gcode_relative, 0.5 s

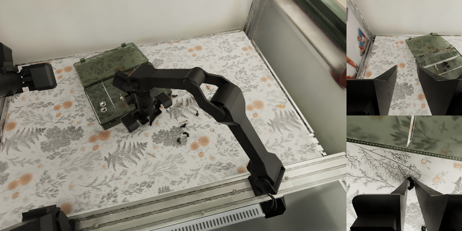R 309 2 14, 0 0 -100, 44 -90 -1, 10. L 352 300 282, 74 -1 -67, -2 -100 -1, 35. Camera -119 7 716, 52 -12 -84, -23 -97 0

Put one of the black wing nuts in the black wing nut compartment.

T1 G91 G1 X53.0 Y-10.2 Z56.4 A2.7 B-5.7 C0.6 S0.0
T2 G91 G1 X0.0 Y0.0 Z0.0 A0.0 B0.0 C0.0 S35.1
